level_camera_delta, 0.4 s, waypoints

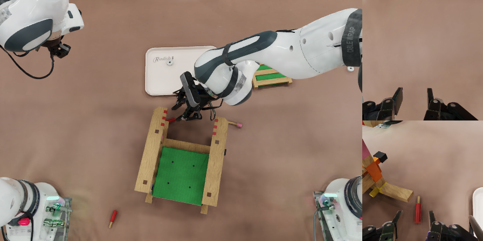R -38 978 393, -67 71 -23, -33 0 95, 41. L -434 738 505, -45 88 15, 84 47 -25, 38. Camera 1034, -2 94 35, 100 2 0

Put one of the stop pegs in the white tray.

R498508499500498500501 L501496506499502499501
